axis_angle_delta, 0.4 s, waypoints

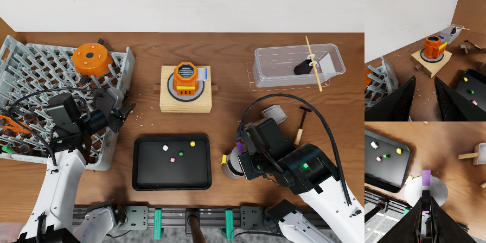R 169 -151 156, 20 12 -97, 38 -93 -4, 14. L 336 202 188, 67 -64 -38, -70 -71 -2, 34. Camera 64 35 789, 33 1 -94, 1 -100 0

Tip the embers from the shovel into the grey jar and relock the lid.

right position: -0.1 0.3 -1.5; rotation: -0.51 0.85 0.12 5.1; gripper: 0.0
left position: -0.7 0.0 -1.0; rotation: -0.43 0.32 -0.85 3.0; gripper: 3.5
